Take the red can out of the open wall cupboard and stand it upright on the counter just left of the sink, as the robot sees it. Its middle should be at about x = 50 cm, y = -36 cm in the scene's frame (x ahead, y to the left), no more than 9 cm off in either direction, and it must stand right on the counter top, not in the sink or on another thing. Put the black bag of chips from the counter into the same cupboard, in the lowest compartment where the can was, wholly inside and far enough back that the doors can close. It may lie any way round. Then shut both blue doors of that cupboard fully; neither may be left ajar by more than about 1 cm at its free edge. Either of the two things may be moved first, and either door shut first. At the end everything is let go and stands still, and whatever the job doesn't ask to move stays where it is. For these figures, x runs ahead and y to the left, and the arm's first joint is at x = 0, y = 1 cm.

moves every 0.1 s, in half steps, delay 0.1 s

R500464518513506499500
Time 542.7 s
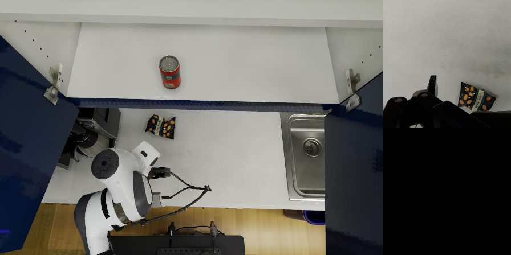C570 R467722287517598507402517497087e493663168

R500426537527514498500
R502392554540520497500
R505372559546524494500
R507368559549526493500
R509368559549528493500
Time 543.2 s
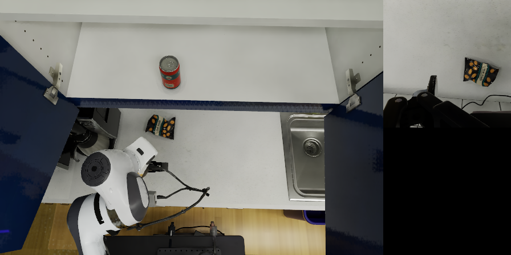C570 R466708295518596522402517508087e492663167

R509370561549528493500
R511372562549528493500
R510372564549528493500
R508372563548528495500
R508372565548526495500
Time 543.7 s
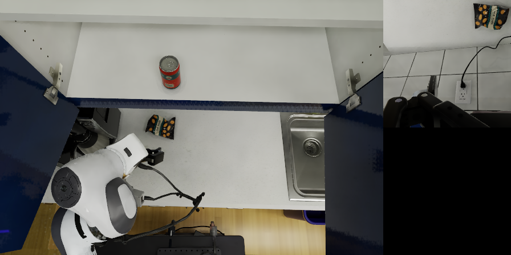C570 R467685305526585546405514528087e489663167

R507372569546526494500
R511374578546526494500
R513376587546526496500
R522398595537522498500
R527422596529518498500
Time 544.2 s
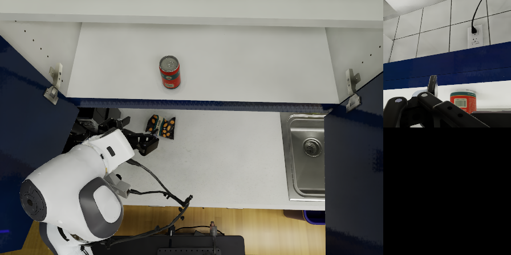C570 R468662316537567564411507545087e486663171

R531442591523514499500
R524462573516510500500
R523474563512506501500
R521482552508504500500
R520484546506502499500
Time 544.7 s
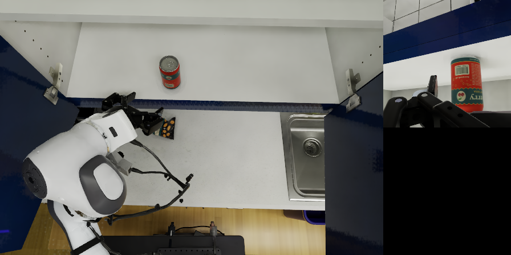C570 R473654329542560568414501551087e486662181

R519488541506502499500
R516490537
R515490532
R514490528
R512490527
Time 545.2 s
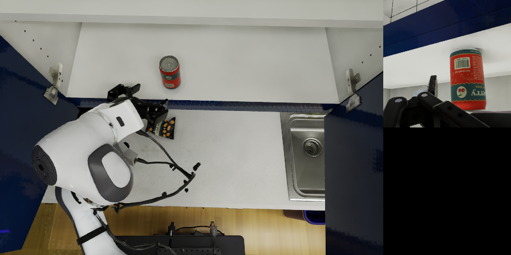C570 R476653334542559569414500551087e487662185

R514492528
R513492525
R510492519
R507492514
R506492510
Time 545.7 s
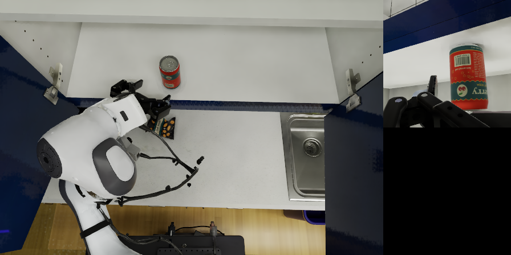C570 R477653337541559569414500552087e487662188

R504492509
R504492509
R504494509
R504494509
R506494508
R506494508
R506494508
R506494508
R506494508
R505496507
R503496507
R499498504
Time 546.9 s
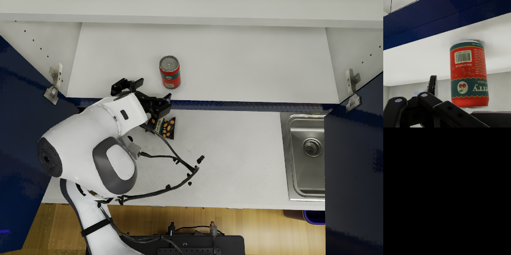C570 R478652338542558570414500552087e487662188

hold
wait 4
R514504522
R524508540500502500500
R524508540
R524510548
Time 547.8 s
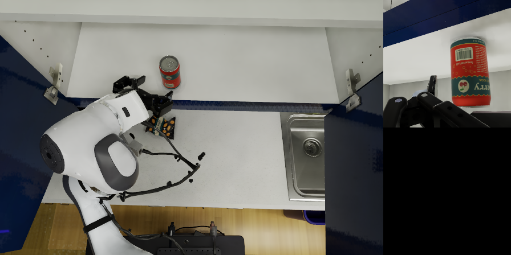C570 R480652340543557570415500553087e488662190

R520506546
R519504541
R513502532
R510500527
R507500522
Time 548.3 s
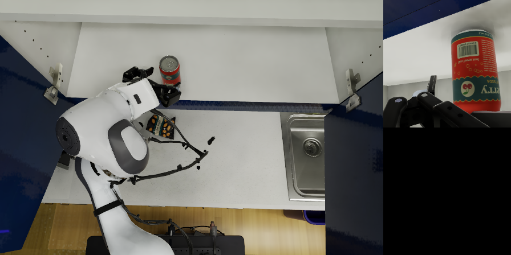C570 R484654348543558569415500553087e490663197

R506498520
R506500518
R508500518
R508502518
R506502518
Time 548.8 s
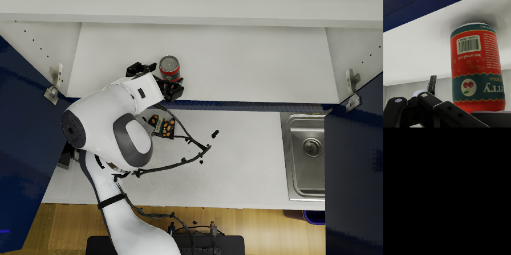C570 R486654351543558569415499553087e491663200

R503500513
R500500508
hold
hold
hold
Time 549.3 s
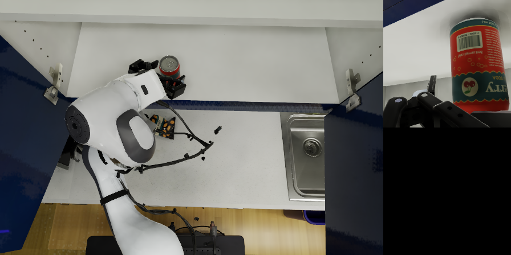C570 R487654353543558569416499554087e491663202

hold
hold
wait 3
R498500500498498498460
R498500500500498500460
R498500500500500500460
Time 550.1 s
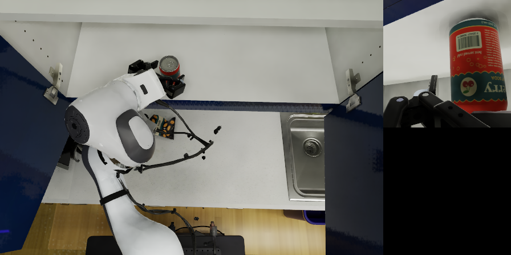C570 R487654353543558570415500553080e491663202

R500500498500500500460
R500500498500500500460
R500500498500500500460
R500500498500500500460
R500500498500500500460
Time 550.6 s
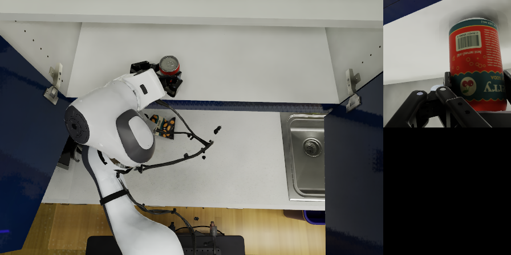C570 R487654353543557570415500552058e491663201

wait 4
R501476478
R501450457
R508450428500504500490
R512460400500508502490
R517476381498512502490
R516494393498512502490
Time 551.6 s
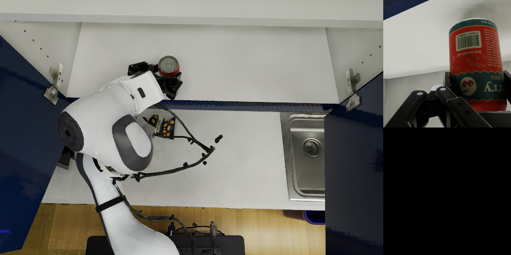C570 R487648348543556570415500553058e490663197

R521508390498512502490
R526516387498512502490
R531522380498514502490
R528518396498512502490
R536532404500514502490
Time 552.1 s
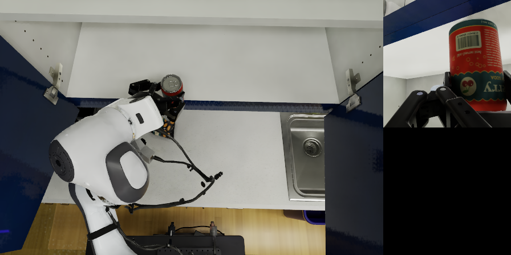C570 R490647332548556568418501557058e487662183

R545548412499516504490
R554564416499518504490
R544554432501516506490
R544560449505514505490
R547566464507514506490
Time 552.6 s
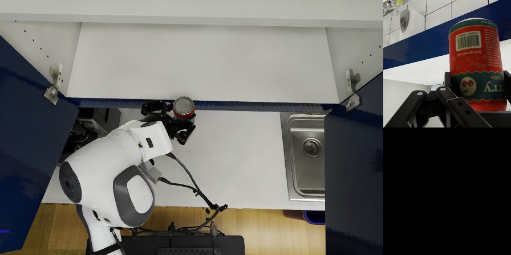C570 R498654320554557562423504564058e485663171

R554576471507516506490
R548564476507514506490
R552562479507516504490
R556558478508518502490
R564564480508518500490
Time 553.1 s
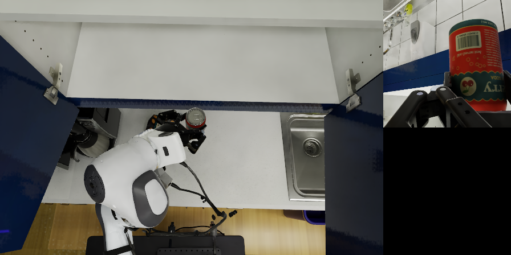C570 R506667318556559558427502568058e484664166

R553550481508516500490
R555552482508516500490
R558554480510518500490
R562560479511518498490
R553548481511516498490
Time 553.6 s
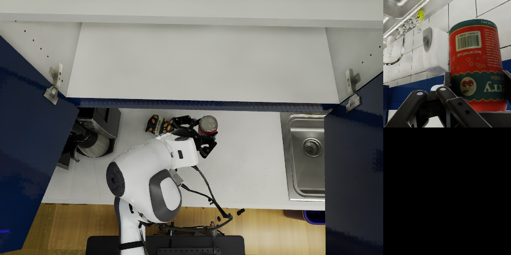C570 R516679318560560553433502574058e483664165

R554550479509516498490
R556552480508516500490
R562558481508518500490
R551546483508516500490
R553548483509516498490
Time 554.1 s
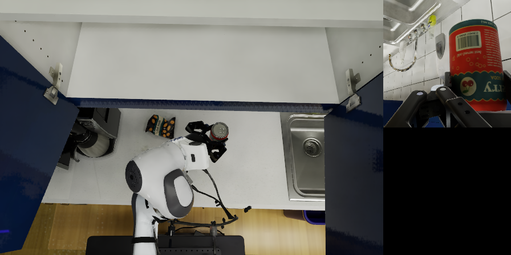C570 R526692316565560548439503579058e482665166

R555550486511516498490
R560558487511516498490
R551548491508514500490
R553552493508516500490
R555554494508516500490
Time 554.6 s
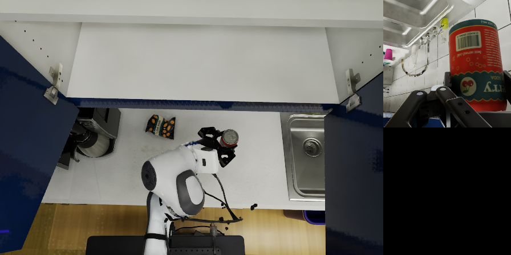C570 R535703314568559543445502584058e481664167

R561560495508518500490
R550548497508514500490
R550550497508514500490
R552552497508516500490
R556560496509518498490
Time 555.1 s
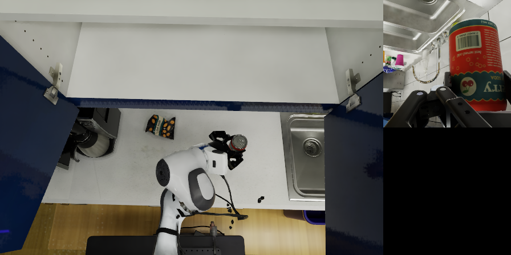C570 R545715314571559538452502587058e482663172

R546548498509514498490
R547552500508514500490
R549552499508516500490
R558558499509518498490
R547548500507514497490
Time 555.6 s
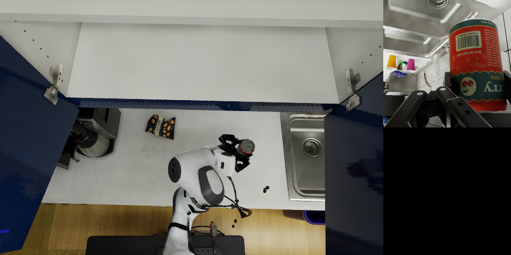C570 R555727313574559532459502591057e484662178

R549552501506514499490
R551554501508516500490
R557558501509516498490
R547546502509514498490
R549550503508514500490
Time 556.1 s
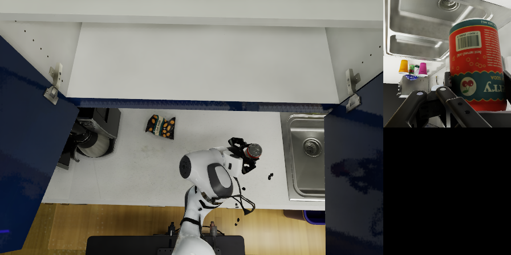C570 R564739311577559526466502594057e489662186

R551550503508516500490
R558554505509516498490
R549542509509514498490
R551546510509516498490
R551550510509520498490
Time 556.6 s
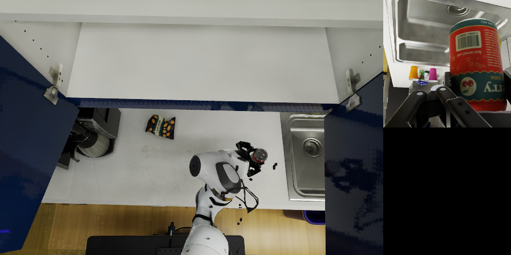C570 R573752310578559521472502596057e495662194

R556556506507522495490
R550544507507520495490
R548550507507522495490
R548552505507524495490
R551560501508526494490
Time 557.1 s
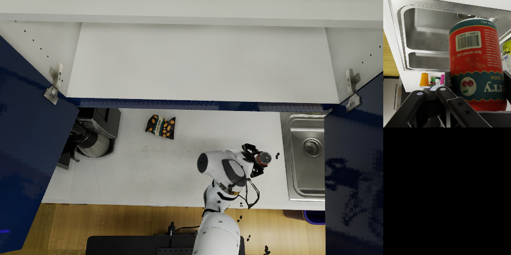C570 R580765309579560514481501598057e504664203

R544548504505522495490
R543554501505524495490
R543558500506526493490
R544566498508530494490
R537552500508524494490
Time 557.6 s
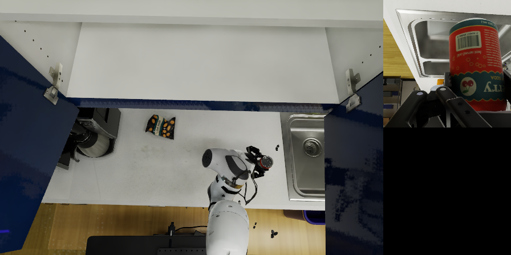C570 R586778307580560504493502600057e513668212

R534558502506526493490
R535560500506526491490
R535568498506528491490
R529554500506524491490
R526558502504522491490
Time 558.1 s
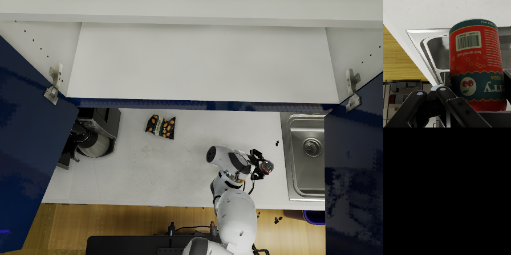C570 R591793305580560494507501600057e521674221

R526560504504520491490
R523560505504518491490
R521548505504516491490
R517540506504512491490
R515528507504510491490
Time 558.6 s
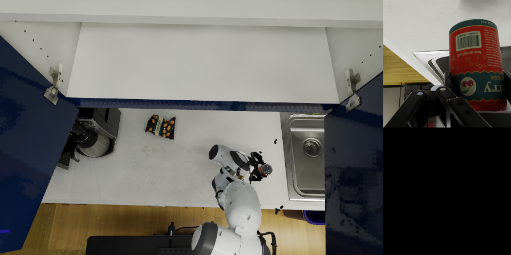C570 R593807304578561487515502599057e527682230

R513520507507508489490
R511514507505506489490
R511508505505506489490
R511504505504506491490
R511502505504506491490
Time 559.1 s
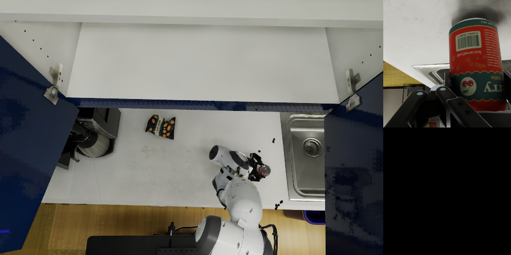C570 R594814304578561486517502599057e529687233

R509502504504506491490
R508508502504506491490
R506510499504506491490
R506510499504504493490
R504510499503504495490
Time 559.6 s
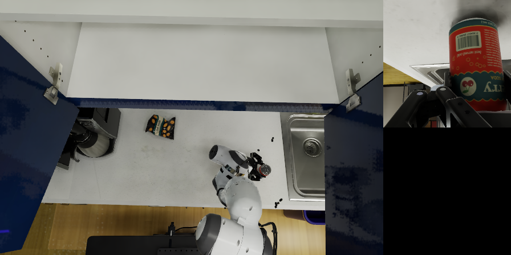C570 R595815305579559485517501598057e530688235

R505510497505506495490
R505510497505506495490
R505510497505506495490
R503510497503506495490
R503510497503504497490
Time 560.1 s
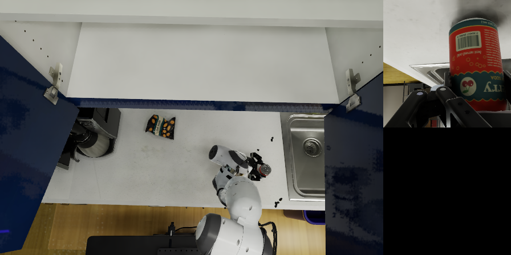C570 R595815305580559486517501598057e530688235

R503510497503504497490
R503510497503504497490
R503510497503504497490
R503510497503504497490
R503510497503504497490
R502510498
R500510498
R500510498
R500510498
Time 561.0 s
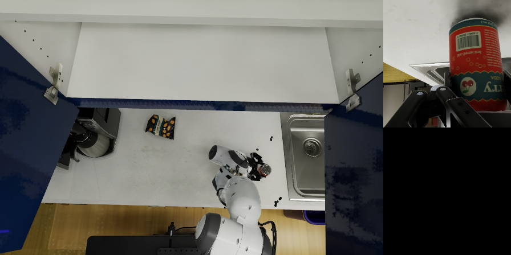C570 R595815305580558485518500598057e529688235

R500510498502504498530
R500510498502504498530
R500510498502504498530
R500506498502502498523
R502496502502502498515
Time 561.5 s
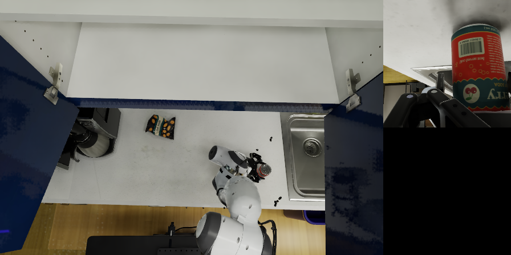C570 R595817304580558485519500598077e530689236

R503488505502502498506
R503486505
R501486504
R502488502
R500488502
